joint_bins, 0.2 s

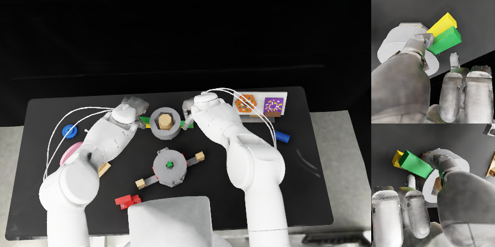R joints 109 -2 -70 47 -21 15 -1, 595 -78 77, -27 18 -95, -93 21 30, 39, tips -58 -67 199, -53 -115 198, -30 -76 98, -10 -80 91, 9 -86 81. L joints 102 -9 -52 48 -58 -2 -5, 633 95 78, 5 0 -100, 100 -8 5, 40, tips -49 71 195, -48 121 195, -25 80 97, -5 82 92, 13 87 82. Camera 69 -34 1240, 41 -3 -91, -10 -99 -2

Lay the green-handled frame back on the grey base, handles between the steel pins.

122 129 127 123 128 126 129 112 128 128 128 128 128 128 128 128 128 128 128 128 128 128 128 121 131 128 120 128 126 130 109 128 128 128 128 128 128 128 128 128 128 128 128 128 128 128
